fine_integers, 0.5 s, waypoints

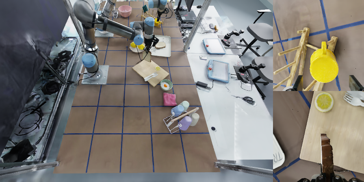R 538 -204 168, 3 0 -100, -55 -84 -1, 9. L 709 435 148, 0 51 -86, -21 -84 -50, 78. Camera 423 -1126 1010, 1 49 -87, 100 0 1
53793,-20352,16762,-30055,8918,-393,855,70941,43466,14826,-25949,2699,728,7766

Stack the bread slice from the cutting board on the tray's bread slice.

62353,-13448,17815,-31475,-1119,-1384,769,70940,43464,14821,-25938,2679,727,7755
